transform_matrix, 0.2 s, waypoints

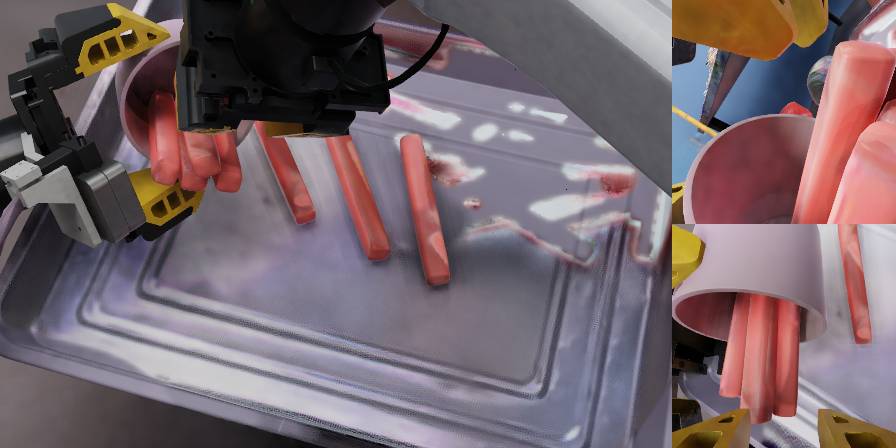R 314 90 404, 13 41 -90, 18 -91 -38, 30. L 354 144 362, 43 -90 -1, -48 -22 -85, 84. Camera -2 0 845, 48 7 -87, 3 -100 -6
right matrix: 0.974 0.183 0.135 0.314 0.113 -0.905 0.409 0.090 0.197 -0.383 -0.902 0.404; gripper: 0.030
left matrix: -0.764 -0.477 0.434 0.354 -0.375 -0.220 -0.901 0.144 0.525 -0.851 -0.011 0.362; gripper: 0.084

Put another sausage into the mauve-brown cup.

right matrix: 0.858 0.184 0.479 0.287 0.081 -0.970 0.228 0.013 0.507 -0.157 -0.848 0.352
left matrix: -0.761 -0.476 0.441 0.354 -0.380 -0.223 -0.898 0.144 0.525 -0.851 -0.011 0.363; gripper: 0.073
